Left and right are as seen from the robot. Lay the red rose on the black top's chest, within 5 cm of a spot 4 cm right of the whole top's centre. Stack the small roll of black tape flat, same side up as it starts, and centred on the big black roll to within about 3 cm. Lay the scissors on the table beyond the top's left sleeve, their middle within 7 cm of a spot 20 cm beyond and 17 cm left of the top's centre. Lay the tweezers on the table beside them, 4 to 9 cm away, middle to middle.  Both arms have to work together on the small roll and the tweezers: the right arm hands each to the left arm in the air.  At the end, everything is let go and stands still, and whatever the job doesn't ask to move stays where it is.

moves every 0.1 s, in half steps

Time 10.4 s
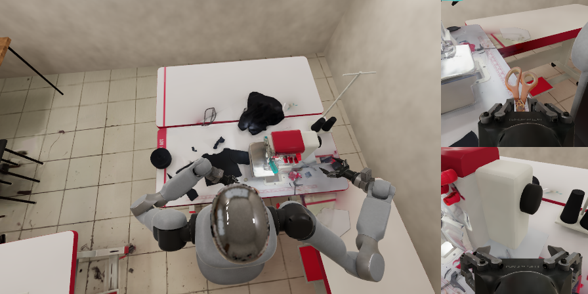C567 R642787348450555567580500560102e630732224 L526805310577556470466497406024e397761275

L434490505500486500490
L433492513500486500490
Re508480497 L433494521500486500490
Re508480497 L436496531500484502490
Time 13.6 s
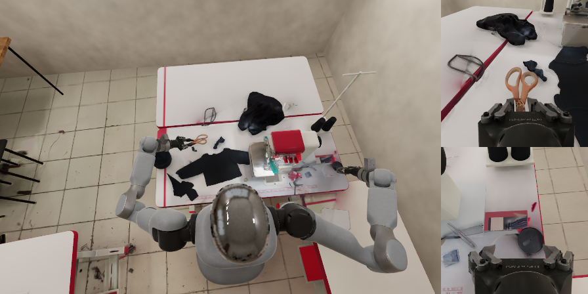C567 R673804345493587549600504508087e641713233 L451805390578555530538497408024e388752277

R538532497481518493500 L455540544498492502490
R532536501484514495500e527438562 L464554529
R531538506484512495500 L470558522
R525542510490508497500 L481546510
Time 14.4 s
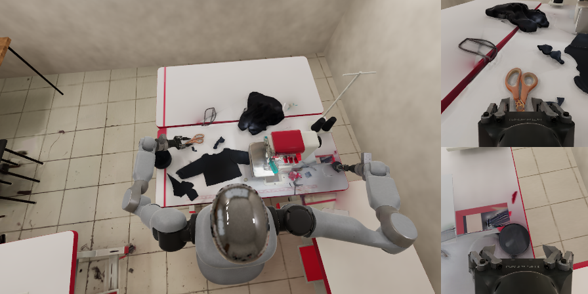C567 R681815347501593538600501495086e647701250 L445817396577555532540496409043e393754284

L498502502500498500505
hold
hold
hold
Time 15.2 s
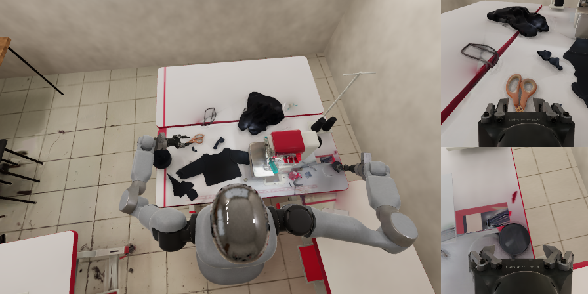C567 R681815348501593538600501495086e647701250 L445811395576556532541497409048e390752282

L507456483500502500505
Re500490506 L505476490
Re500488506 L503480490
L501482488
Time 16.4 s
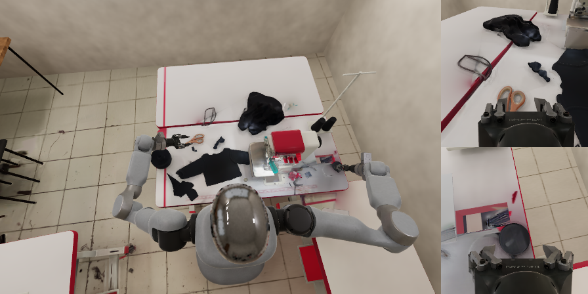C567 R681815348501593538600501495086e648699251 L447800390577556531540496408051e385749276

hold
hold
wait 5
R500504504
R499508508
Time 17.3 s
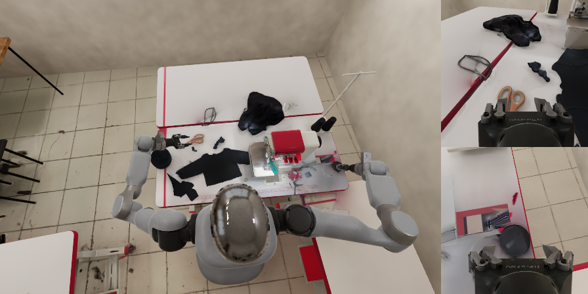C567 R681815348501592538600501495086e648699251 L446800390577556532540497408051e385749276

R496510506
R496510504
R496510506
R498510506
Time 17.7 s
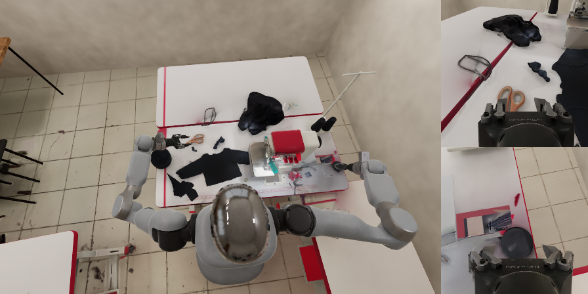C567 R680817350501593538600501495086e648699254 L446800390577556532540497408051e385749276

R498510506
R498512506
R498512506
R500512502
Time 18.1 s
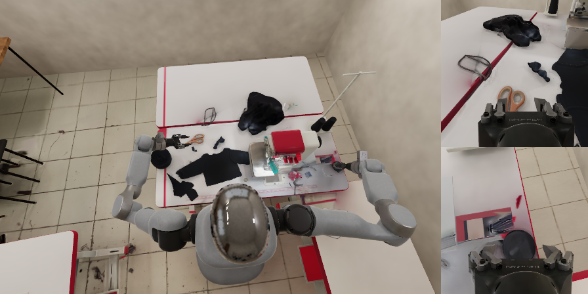C567 R679819352501592538600501495086e648699256 L446800390577556532540497408051e385749276

R500514500
R502514498
R502512496
R502510494
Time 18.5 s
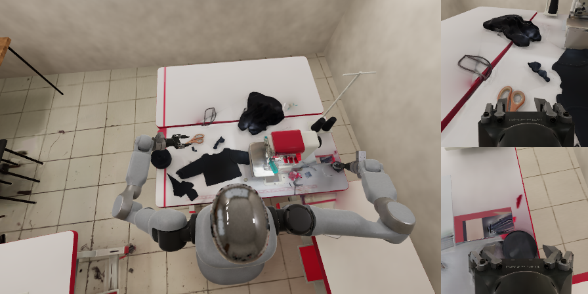C567 R679821353501592538600501495086e648699259 L446800390577556532540497408051e385749276

R502510494
R502510496
R502508496
R502508496
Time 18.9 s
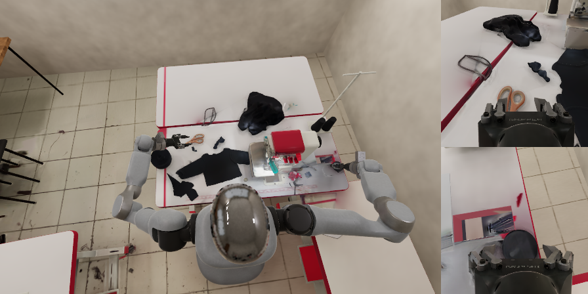C567 R679822353501592538600501495086e649699259 L446800390577556532540497408051e385749276

R502510496
R502510496
R502508496
R504508496
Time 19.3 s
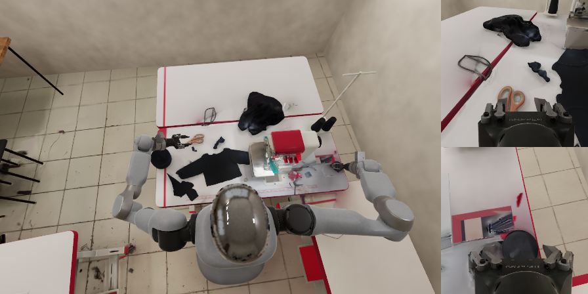C567 R679823353501592539600501495086e649698260 L446800390577556532540497408051e385749276

R502510494
R500500500500500500500
R500500500
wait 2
R500498498500500500492
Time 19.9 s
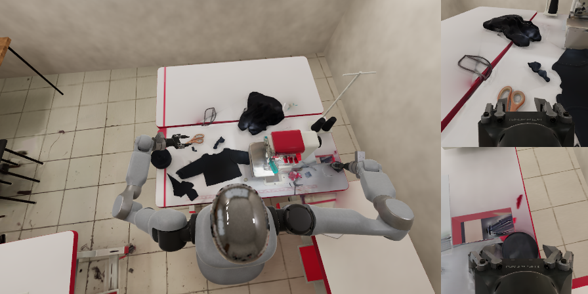C567 R679823354501592539600501495086e649698261 L446800390577556532540497408051e385749276

R500494498500500500492
R502494498500500500465
R500496498500500500469
R500500498500500500479
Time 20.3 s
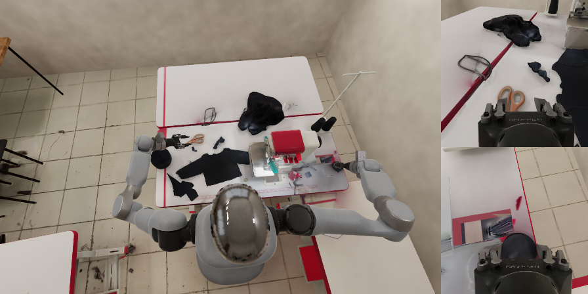C567 R679822354501592540600501495063e649699260 L446800390577556532540497408051e385749276

R498502496498500500486
R500502496498500500486
R500502496500500500486
R496488494
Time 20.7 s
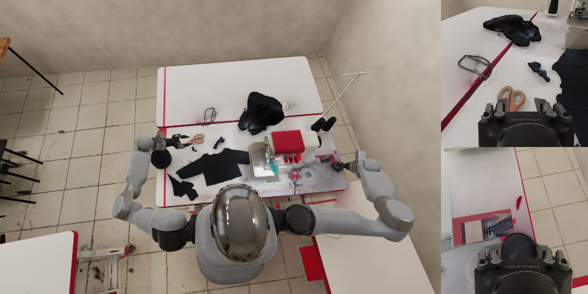C567 R679822353501592539600501495063e648699259 L446800390577556532540497408051e385749276

R491474493
R484448497
R474430498
R480450504
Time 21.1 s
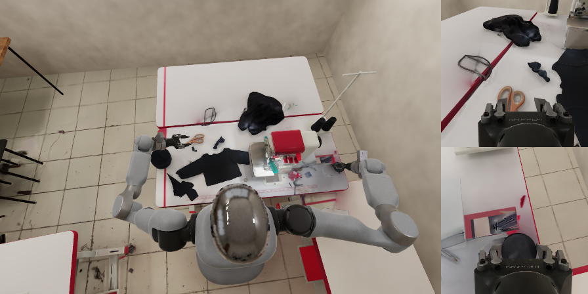C567 R676814350501593538600501495063e648700251 L446800390577556532540497408051e385749276

R491480509
R498496504
R502496504
R502496504
R502496504
R502496504
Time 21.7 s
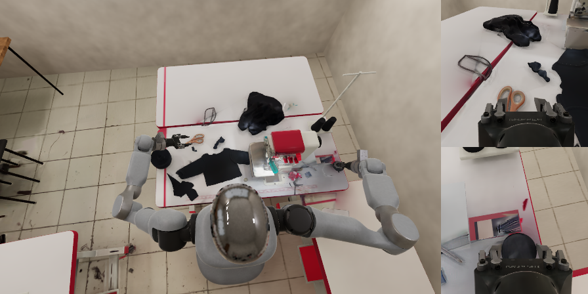C567 R675812351501592539600501495063e647700249 L446800390577556532540497408051e385749276

hold
hold
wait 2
R485498489500496502490
R470496480502490502490
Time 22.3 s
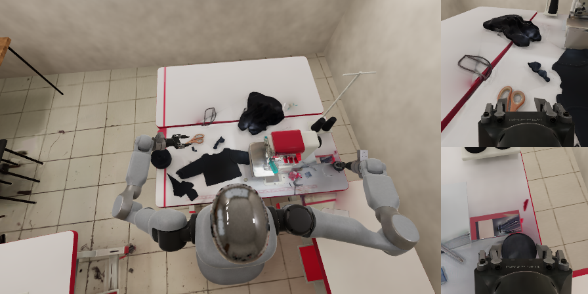C567 R675811351501592539600501496063e647700248 L446800390577556532540497408051e385749276

R451494468504486504490
R439490463504484504490
R434490457506482506490
R433488459508482505490
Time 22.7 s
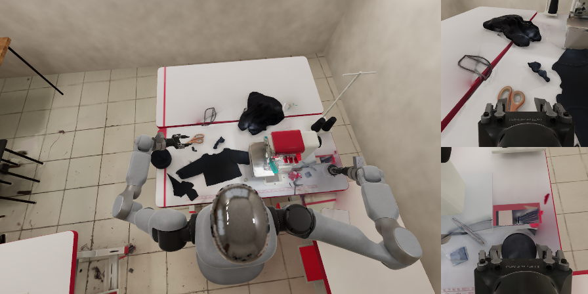C567 R664809344494590543600503508063e645700238 L446800390577556532540497408051e385749276

R438490455506484506490
R435488459506482506490
R437488459506482506490
R436488457506482506490
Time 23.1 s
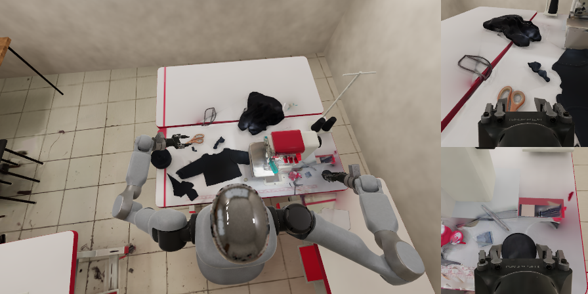C567 R651807334485587546597506522063e640697225 L446800390577556532540497408051e385749276

R438488457506482506490
R436488457506482506490e467508444
R436488457508484505490e465516443
R433488463509484507490
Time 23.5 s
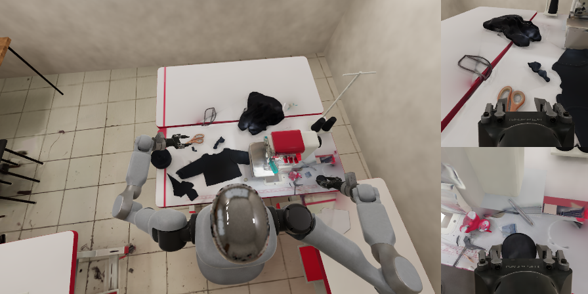C567 R641804327477585548594507533063e634698216 L446800390577556532540497408051e385749276

R433488463506482506490
R433488463506482506490e464514453
R431490463508482505490e458526449
R430488472511484507490
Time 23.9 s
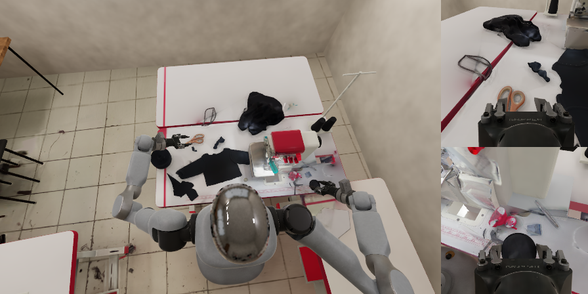C567 R626802319467581549588507546063e627700206 L446800390577556532540497408051e385749276

R426488472508484505490
R427490470506482506490e465516465
R425490470506482506490e463524465
R428488480510484505490
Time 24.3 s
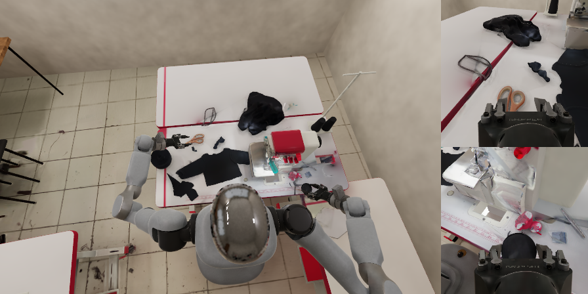C567 R613800313459577549582507557063e620702200 L446800390577556532540497408051e385749276

R422488480509482507490
R422492478507482507490
R424494478508482505490e472520478
R422494478508482505490e468526476
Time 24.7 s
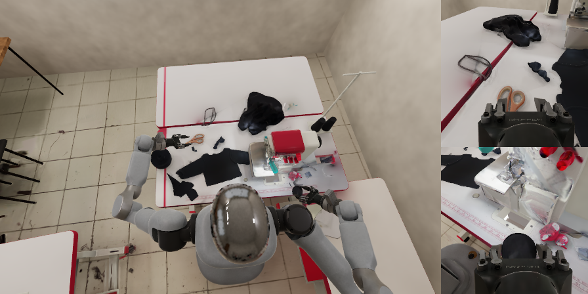C567 R600798309451573548574506567063e616702196 L446800390577556532540496408051e385749276

R423490488509482507490
R421492490509482507490
R423496488509482507490
R421496488509482507490e487520493
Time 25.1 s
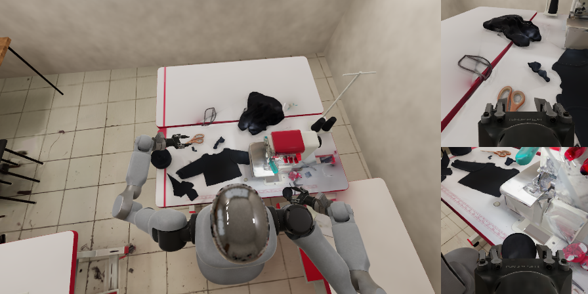C567 R584797307441567545564504577063e613705194 L446800390577556532540496408051e385749275

R423496490509482507490e490522495 L505496490502498500505
R419494494511482509490 L512492479504496500505
R421496492509482507490 L523488462506496498506
R421498492509482507490 L531484455508496497500
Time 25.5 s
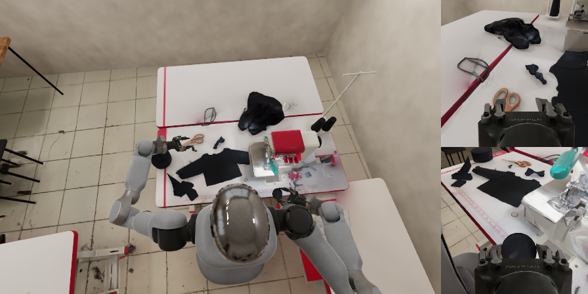C567 R571797305434562542555502584063e612708194 L448799386576554535543499410057e383749269

R419496494509482507490 L532484451506496498505
R421498496509484507490 L534480451508496497500
R420498500509486507490 L532482451508496499505
R420498502507486507490 L534482449508498497500
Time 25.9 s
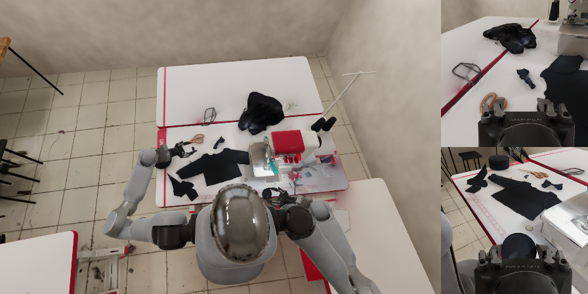C567 R554797305427557538544498590063e615712197 L454796376575551542547503412063e380746255

R420496504505486508490 L534480451508498497505
R422498508504486506490 L532482453508496497500
R423498514504488504490 L534480453508496497505
R423498516504490504490 L534482451508496497500
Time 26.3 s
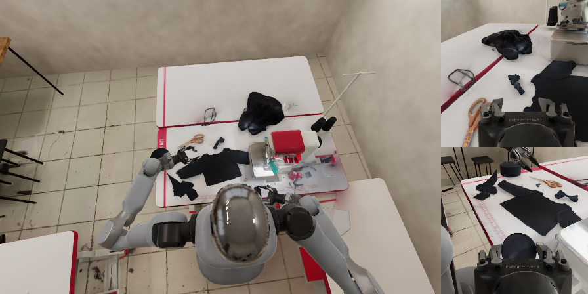C567 R541798307423554533538497593063e619719202 L459793368574548547550506414067e378743246

R423496520504492504490e513556537 L532480451508496497505
R426498526502494502490 L532480451508496497500
R428496534500496500490 L532480451508496497505
R433494535500498498490 L534480451508496497500
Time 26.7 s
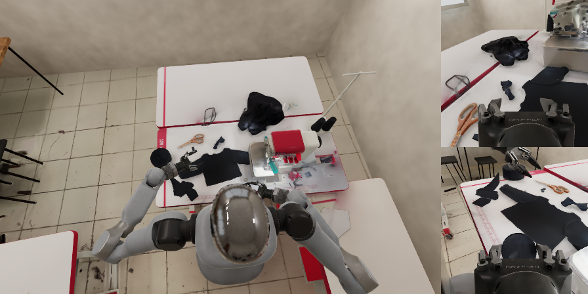C567 R527799312422554531535496594063e622731211 L465790358573544553554510417073e378739235

R435492541500500496490 L532482451508496499505
R437492545498502494490 L532480453508496497500
R444488553495504492490 L536482453508496495505
R446486554495506490490 L539484455508496497500
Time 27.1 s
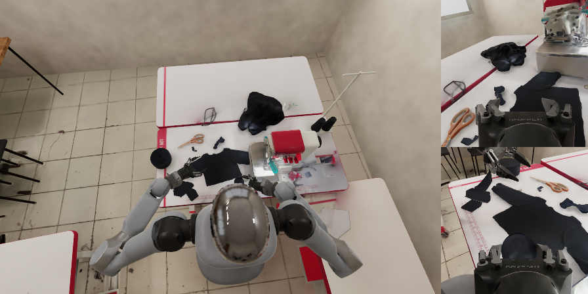C567 R516799323428562531538497592063e621748226 L471787348571541558558515420079e380736224

R451484560498508494490 L543486458508494497505
R467486535498504494490 L528488478506496498500
R473490538493506489490e662356800 L530492478506498496500
R472492550486512479490e673296908 L538496479508494497500
